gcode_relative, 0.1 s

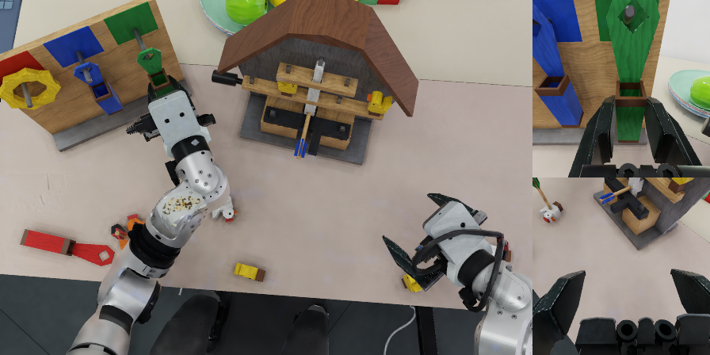R 261 -237 142, 59 54 -60, 72 -69 8, 82. L 428 121 148, 87 48 -14, 48 -88 -1, 25. Camera 141 -49 820, 24 2 -97, 7 -100 0

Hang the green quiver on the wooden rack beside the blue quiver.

T1 G91 G1 X0.0 Y0.0 Z0.0 A0.0 B0.0 C0.0 S81.8
T2 G91 G1 X2.8 Y1.6 Z-0.5 A0.1 B-0.5 C0.0 S0.0
